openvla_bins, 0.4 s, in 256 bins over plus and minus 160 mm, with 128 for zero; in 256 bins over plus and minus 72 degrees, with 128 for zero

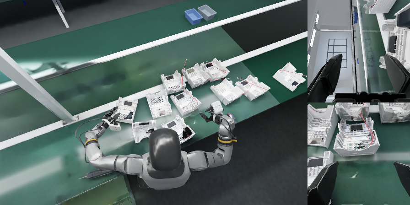R 312 49 985, -35 -31 88, 91 -34 23, 82. L -219 51 1015, 54 -67 51, -2 60 80, 62. Camera 1053, -1 -48 -87

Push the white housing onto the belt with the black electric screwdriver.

128 128 128 128 128 128 255 101 183 99 137 152 76 204
